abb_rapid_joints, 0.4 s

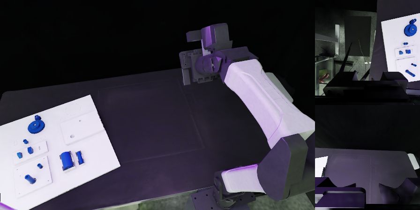R joints 0 72 70 -40 0 0, 336 -249 222, 74 1 -67, 0 -100 -1, 73. L joints 53 119 116 -78 9 51, 238 579 146, 21 3 -98, 3 -100 -3, 21. Camera -131 8 719, 61 -16 -78, -25 -97 0
T_ROB_R: MoveAbsJ [0.3,71.9,70.1,-40.5,-0.3,0.3], vmax, fine, tool0;
T_ROB_R: g_MoveTo 73.1;
T_ROB_L: MoveAbsJ [53.3,119.1,116.0,-78.1,8.7,50.7], vmax, fine, tool0;
T_ROB_L: g_MoveTo 21.3;

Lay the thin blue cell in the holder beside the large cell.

T_ROB_R: g_MoveTo 73.2;
T_ROB_L: MoveAbsJ [54.5,124.6,123.1,-82.1,10.0,53.8], vmax, fine, tool0;
T_ROB_L: g_MoveTo 21.7;
